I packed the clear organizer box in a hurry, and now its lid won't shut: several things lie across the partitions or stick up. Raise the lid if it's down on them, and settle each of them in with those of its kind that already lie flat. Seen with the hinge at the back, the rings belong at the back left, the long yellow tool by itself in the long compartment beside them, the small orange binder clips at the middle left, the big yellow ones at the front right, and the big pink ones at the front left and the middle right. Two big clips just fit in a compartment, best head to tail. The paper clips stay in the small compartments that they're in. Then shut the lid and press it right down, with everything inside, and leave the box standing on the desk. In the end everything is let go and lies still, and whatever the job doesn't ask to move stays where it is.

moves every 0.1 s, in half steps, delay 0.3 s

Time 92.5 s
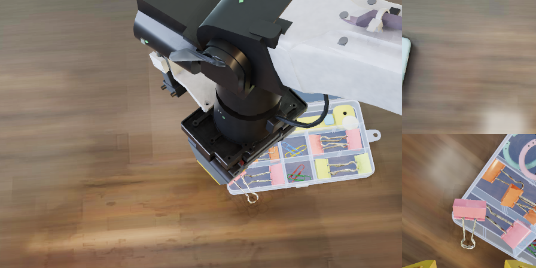C569 R503657305494600495575508566033 L411599309497588548600499507094

R503524506505504491500
R505528503505502491500
R505522503504502493500
R507522504502502492500
R504524505504502493500
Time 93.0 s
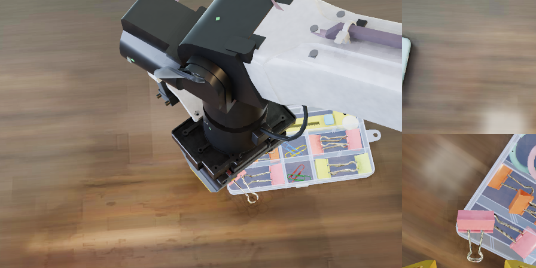C569 R501661304498600495578505562033 L411599309497588548600499507094

R503526506505502491500
R505522503504502493500
R507516504502502492500
R507512504503504495500
R507510504503504495500
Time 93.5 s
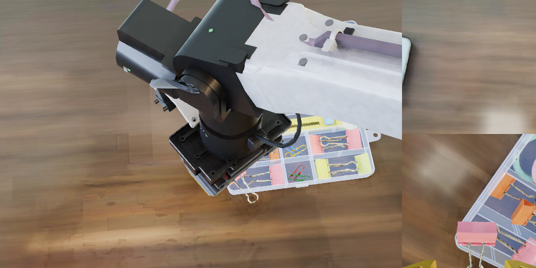C569 R500664304499600497577503563033 L411599309497588548600499507094

R507510504501504494500
R507508504501504494500
R505508503501502494500
R505508503
R505508503
R505506503
R507506504
R507506504
R507506504
R505506503
R507506504
R505506503
R503504502
R503504502
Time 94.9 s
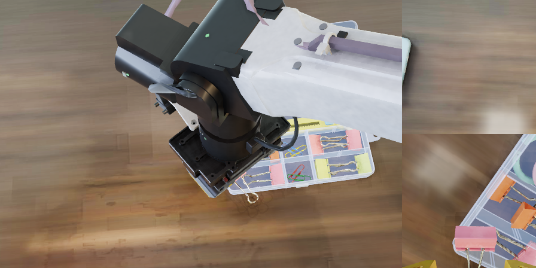C569 R501665304500600498577501563033 L411599309497588548600499507094

R503504502
R503504502
R503504502
R502502504
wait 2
R499498502
R499496502
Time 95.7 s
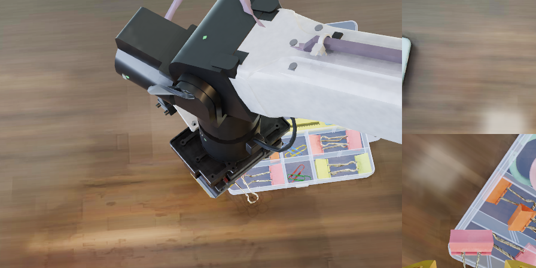C569 R501666304502600498578500563033 L411599309497588548600499507094

R497496501
R499496502
R499498502
R499506502
R499512502
R500516500
R500522500
R503524499500502500500
R506526497
R506522497
R505516499
R504510498
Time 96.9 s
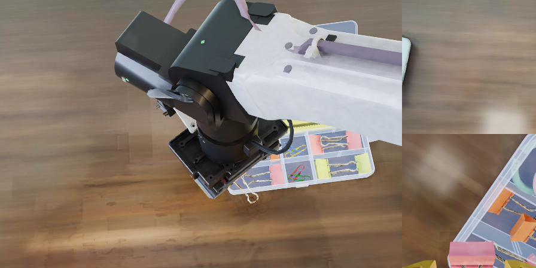C569 R501669305501600499578500562033 L411599309497588548600499507094

R504508498
R504508498
R504508498
R503508499
R503506499
hold
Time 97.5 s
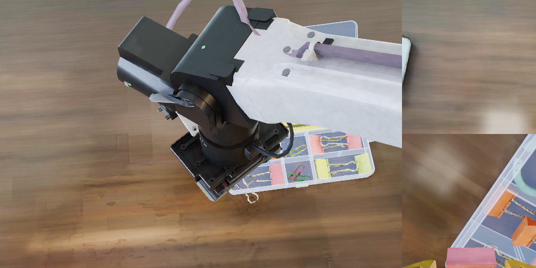C569 R501670304502600499578500562033 L411599309497588548600499507094

hold
R502502501500500500495
R502502501500500500495
R500502500500500500494
R500502500500500500494
R502502501500500500494
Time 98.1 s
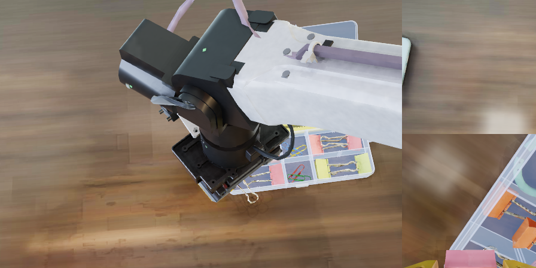C569 R501671304502600499578499562030 L411599309497588548600499507094

R502502501500500500494
R502502501500500500495
R502502501500500500495
R492470507503500506507
R481438512506500513500
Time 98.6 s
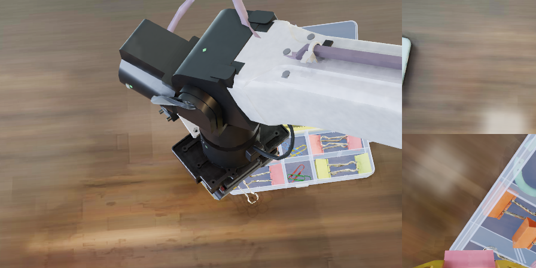C569 R501671304502600499578499562023 L411599309497588548600499507094

R485424514508494514500
R486414517508490514500
R487416518508478514500
R488424521507466516500
R493434517505456515500
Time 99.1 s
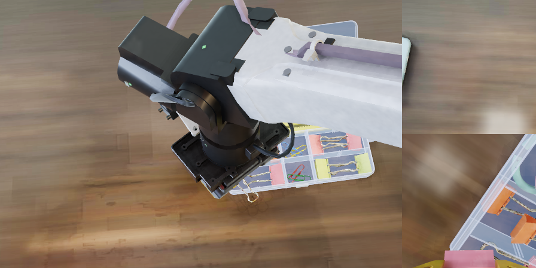C569 R501669304502600499578499562023 L411599309497588548600499507094

R495436513505452515500
R495436513505450515500
R495436513504448516500
R495436513503446515500
R494438510503446515500
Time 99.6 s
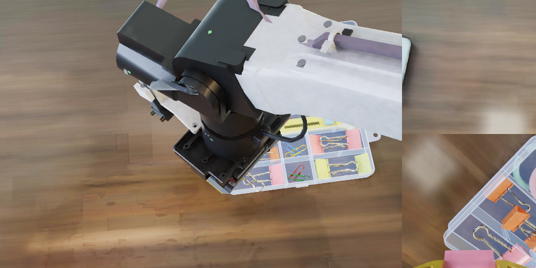C569 R502664305501600499564500577023 L411599309497588548600499507094

R492436509502446517500
R491436508503446518500
R491434508502446520500
R491436508502446520500
R492436507502446520500
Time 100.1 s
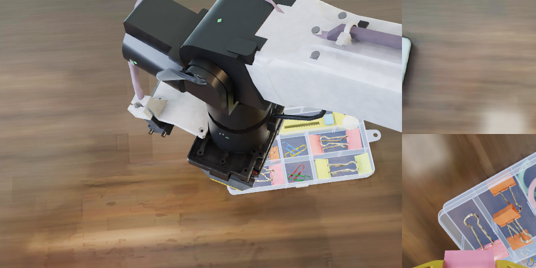C569 R503661305501600498537502593023 L411599309497588548600499507094

R492438507503446518500
R493464500500454512500
R490488497498462508500
R492504493497472505500
R496510491495478501500
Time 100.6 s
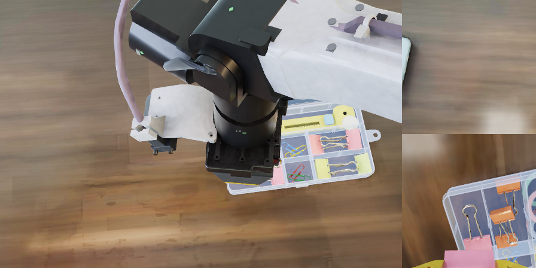C569 R504658304500600497507503600023 L411599309497588548600499507094

R495518493497484501500
R492524493498488499500
R492524493499490497500
R494520494501490498500
R495516497501490498500
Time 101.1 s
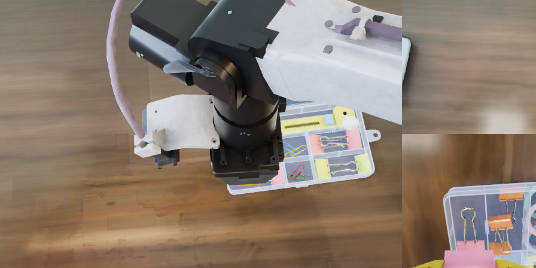C569 R504660305500600497494503600023 L411599309497588548600499507094

R497514498502492497500
R494516499502492497500
R494514499503492499500
R497508498501494498500
R499502497500494500500
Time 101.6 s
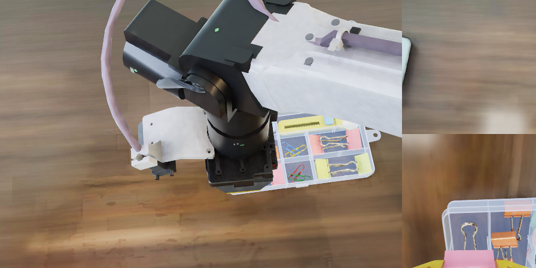C569 R503664304502600498491503600023 L411599309497588548600499507094

hold
R498500496498494499500
R498498496
R498498496
R498496496
R498496496
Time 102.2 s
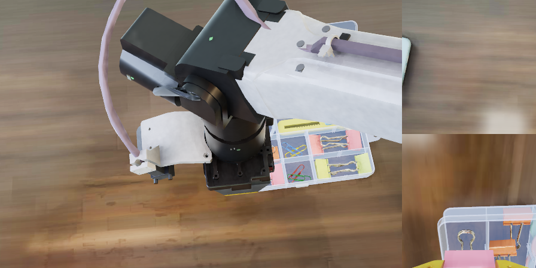C569 R503666304502600499490501600023 L411599309497588548600499507094

R498496496
R498496496
R498496496499494502500
R498496496
R498496496
R496502495
R496510495
R498510496
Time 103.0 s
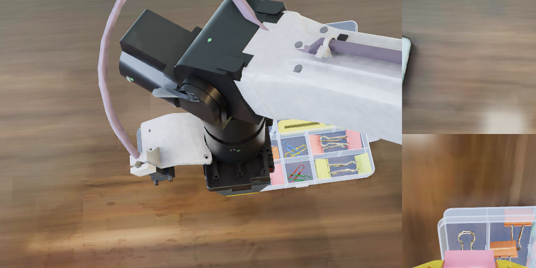C569 R503666304503600499489501599023 L411599309497588548600499507094

R500512496
R500516496
R500516496
R500518496
R499518495
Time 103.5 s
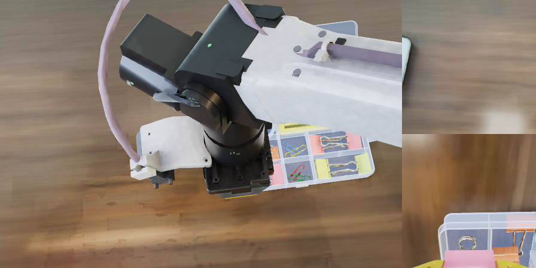C569 R502668304502600499488501599023 L411599309497588548600499507094

R499516495
R500512496
R499506497
R499504497
hold
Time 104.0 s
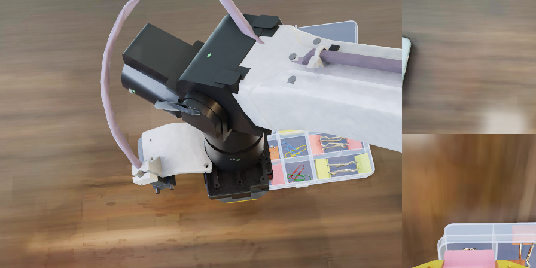C569 R502671303502600499488501599023 L411599309497588548600499507094

hold
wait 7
R500500500500500500514
R500500500500500500509
hold
hold
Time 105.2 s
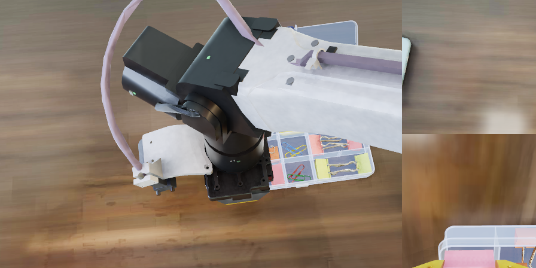C569 R502671303503600499488501599026 L411599309497588548600499507094

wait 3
R489468507503500506500
R479438513506500513500
R487416523507502516500
R496398535508504518500
R512378546507504525517
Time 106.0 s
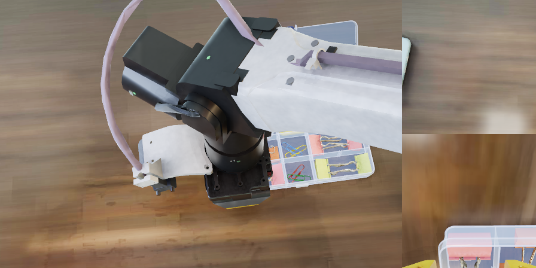C569 R502671303503600499488501599033 L411599309497588548600499507094

R525368561505504531517
R535364567503504534509
R539364564502502536500
R540366558501500538500
R540366555501498538500
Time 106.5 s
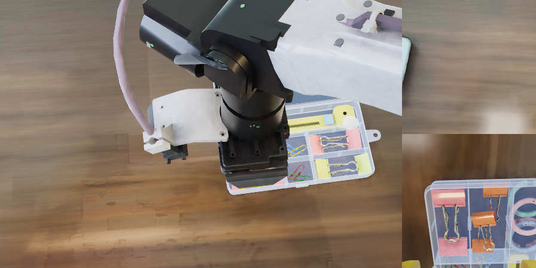C569 R505660308499600499489500599049 L411599309497588548600499507094

R535386555499498534500
R529408554496496530500
R515436534498496524500
R499464530501494519500
R492486526502494513500
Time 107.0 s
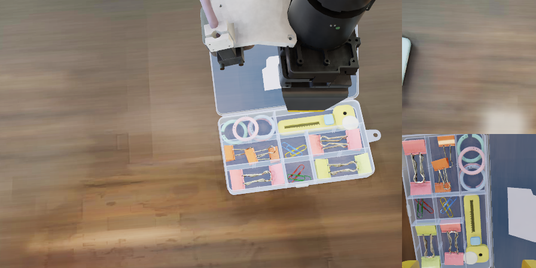C569 R517640321482598497493502600050 L411599309497588548600499507094

R491500520501496505500
R492506514501498503500
R490506510503498502500
R492506507502498501500
R496510502
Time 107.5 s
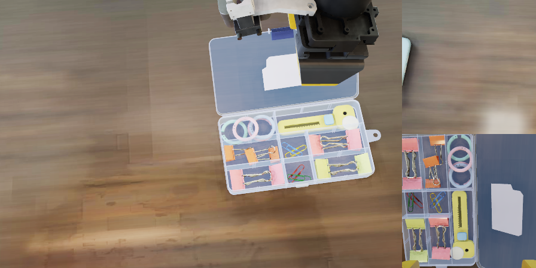C569 R518638325478597494489503599050 L411599309497588548600499507094

R497514501499498497500
R498512499
R497510501
R496512502502498497500
R496510502
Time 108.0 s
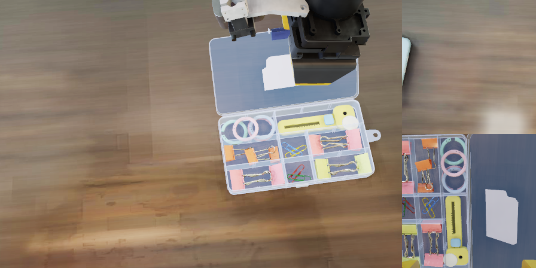C569 R517640326478597495488503599050 L411599309497588548600499507094

R499508502
hold
hold
hold
hold
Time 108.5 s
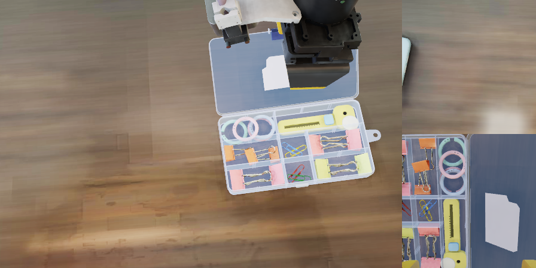C569 R516643326479598495487503599050 L411599309497588548600499507094

R497494517505500496500
R494488531507500492500
R492498553509500480500
R493504565512500472500
R496520562512500472500
R500530553511502474500
R506536529508502482500
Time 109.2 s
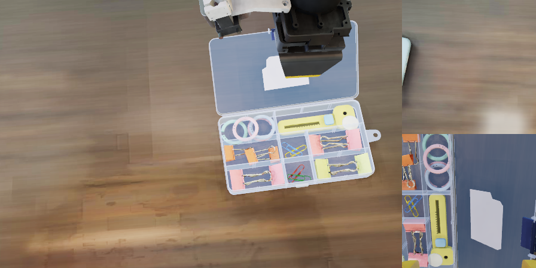C569 R515644331487599496487503599050 L411599309497588548600499507094

R508538514508502491500
R508546502505502496500
R509550496
R506514494503502499500
R504482493507502504500
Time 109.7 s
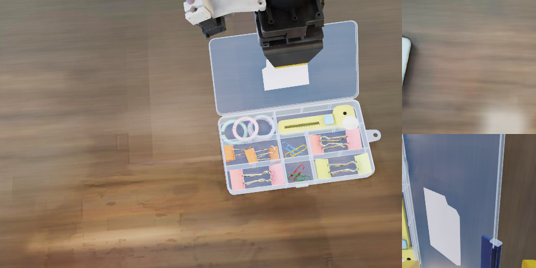C569 R515655338500600498486502599050 L411599309497588548600499507094

R503456479507502504500
R505438464507502504500
R505420452508504507500
R506416446508506507500
R510426439506506506500
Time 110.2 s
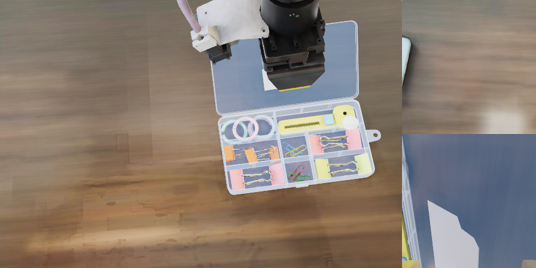C569 R517662335503600497485504599050 L411599309497588548600499507094

R510438434504506505500
R510454430504506505500
R509464429504508505500
R510476430504508505500
R507486435505508507500
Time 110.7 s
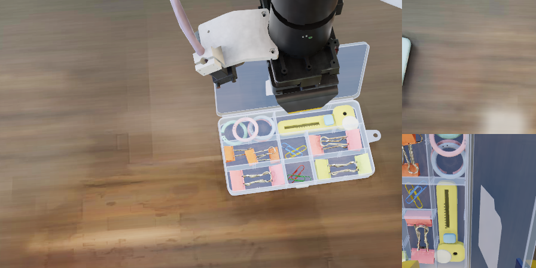C569 R518653324501600499484501599050 L411599309497588548600499507094

R507498439505510507500
R506508441506510506500
R506518446504510505500
R506526450504508505500
R505532464502508504500
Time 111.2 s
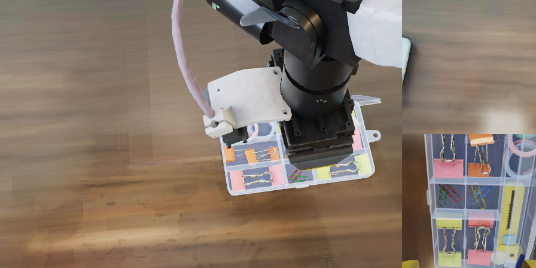C569 R520654310502600499483501599050 L411599309497588548600499507094

R505530475502508504500
R503524483502508504500
R503518488501508503500
R501514494502508501500
R500512496502508501500
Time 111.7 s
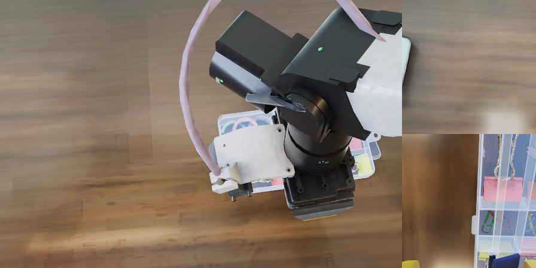C569 R521665300502600499484501599050 L411599309497588548600499507094

R500512496500506500500
R502514497
R501512498
R501512498
R500512500
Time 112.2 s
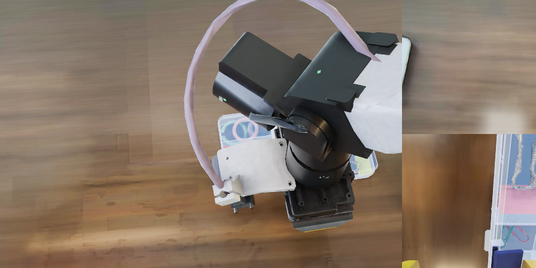C569 R522669298502600499485501599050 L411599309497588548600499507094

R500510500
R501508498
R501508498
R501508498
R504508498
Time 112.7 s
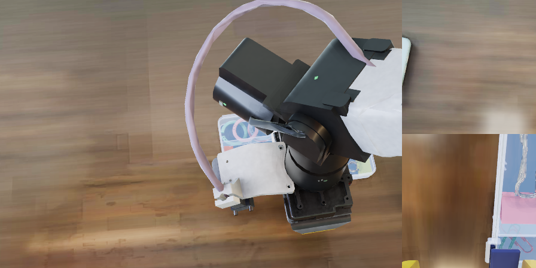C569 R521671299501600499485501599050 L411599309497588548600499507094

R504508498
R504506498498504496500
R504506498498504496500
R502506497
R502506497
R504506498
R502506497498506499500
R502506497497506498500
R504506498497506498500
R502506497
R493478505502506504500
R481448512506506510500
R484422523506506513500
R483398534507508516500
R482376547509508524500
R481366556506506529500
R484370560504504530500
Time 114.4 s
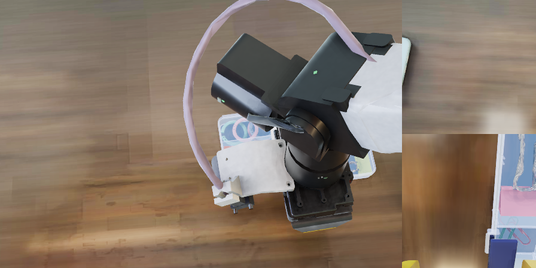C569 R522669298503600499485502599050 L411599309497588548600499507094

R480378558499500530500
R482382555497498529500
R481388554497498529500
R482412543498498524500
R485432530498498520500
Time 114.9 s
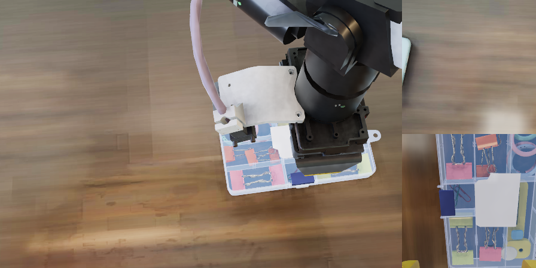C569 R520647309492600500489499599050 L411599309497588548600499507094

R490460513496496514500
R491478504497498510500
R495490497494498506500
R497494494495500504500
R497492494495500504500
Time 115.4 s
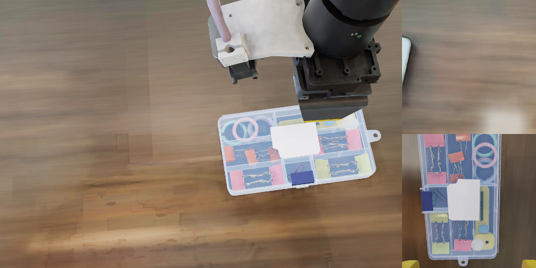C569 R518635315483599499487499599050 L411599309497588548600499507094

R499490495495500504500
R500490496495502504500
R499490497497502505500
R499490497497502505500
R500490496495502504500
R500490496495502504500
R500490496495502504500
R500490496495502504500
R500490496
R499490497
R499490497
R498490499
R498490499
R498490499
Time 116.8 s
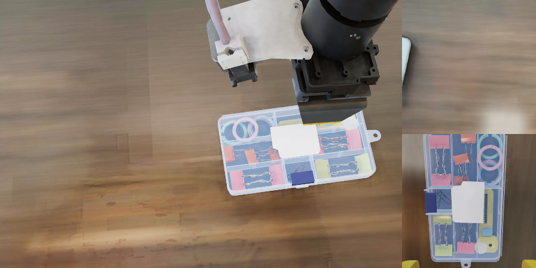C569 R518636314483598497486501599050 L411599309497588548600499507094

R499490502
R499490502
R498490503
R498490503
R498490503
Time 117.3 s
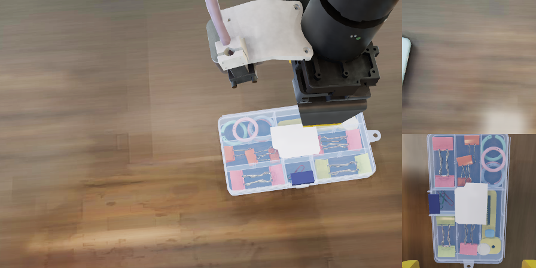C569 R518636314482598496486502599050 L411599309497588548600499507094

R498490503
R500490504
R498490503
R500492504
R500492504
R500492504
R500494504
R500492504
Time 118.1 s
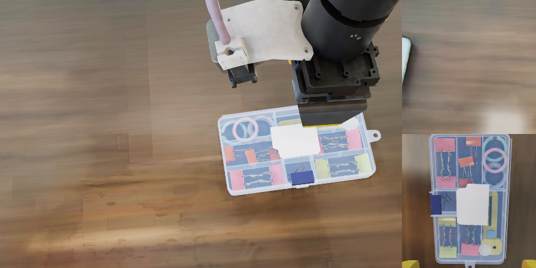C569 R518635313482598495486502599050 L411599309497588548600499507094

done
